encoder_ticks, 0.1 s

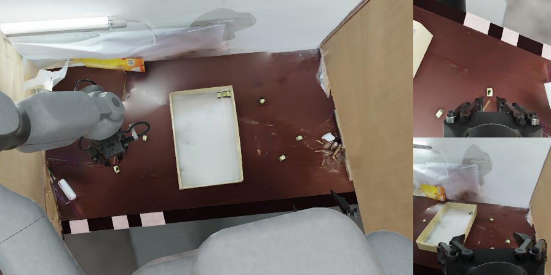R joints 9 -70 -146 140 6 29 10, 125 -219 222, 85 13 -51, 14 -99 -2, 89. L joints -43 -72 129 -98 -5 -14 33, 331 206 45, -23 8 -97, -22 97 14, 24. Camera 123 16 1340, 16 -4 -99, -23 -97 0
2156,1246,381,3646,2116,2372,2159,89,1563,1224,3520,929,1995,1890,2428,24

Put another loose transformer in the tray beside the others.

2156,1246,381,3646,2116,2372,2159,89,1585,1224,3521,934,1997,1909,2421,24
